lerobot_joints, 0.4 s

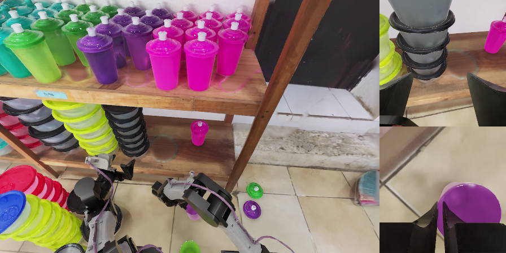R joints 57 136 83 -54 40 105, 259 17 -74, 42 -53 -73, -70 -71 12, 6. L joints 36 61 17 47 48 -3, 316 302 199, 98 -21 3, -21 -98 2, 87. Camera -55 33 849, 66 0 -75, 4 -100 3
{"right_j1.pos": 57.0, "right_j2.pos": 136.0, "right_j3.pos": 82.8, "right_j4.pos": -53.6, "right_j5.pos": 40.3, "right_j6.pos": 105.4, "right_grip.pos": 7, "left_j1.pos": 35.8, "left_j2.pos": 61.1, "left_j3.pos": 17.1, "left_j4.pos": 46.6, "left_j5.pos": 47.7, "left_j6.pos": -3.1, "left_grip.pos": 100}

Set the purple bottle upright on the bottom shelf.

{"right_j1.pos": 51.7, "right_j2.pos": 117.3, "right_j3.pos": 87.8, "right_j4.pos": -63.9, "right_j5.pos": 40.0, "right_j6.pos": 91.2, "right_grip.pos": 0, "left_j1.pos": 35.8, "left_j2.pos": 61.1, "left_j3.pos": 17.1, "left_j4.pos": 46.6, "left_j5.pos": 47.7, "left_j6.pos": -3.1, "left_grip.pos": 100}
